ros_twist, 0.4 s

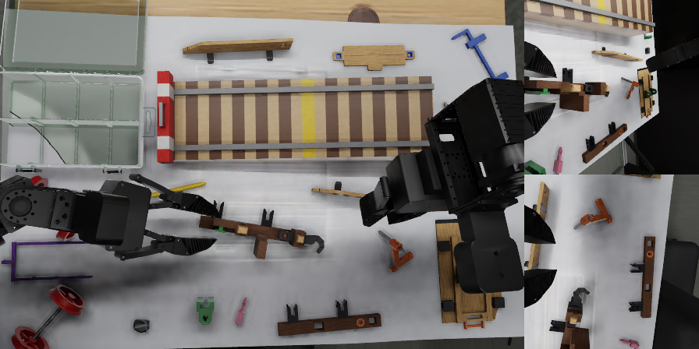R 281 -216 108, -30 12 -95, -5 99 14, 27. L 266 14 71, -15 -85 -50, -98 18 -1, 28. Camera 295 -1 699, 7 -10 -99, -1 -100 9

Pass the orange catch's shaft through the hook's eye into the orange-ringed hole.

right_twist: {linear: {x: -0.047, y: -0.063, z: -0.028}, angular: {x: 0.03, y: -0.14, z: 0.64}}
right_gripper: {position: 0.027}
left_twist: {linear: {x: 0.000, y: 0.000, z: 0.000}, angular: {x: 0.00, y: 0.00, z: 0.00}}
left_gripper: {position: 0.028}
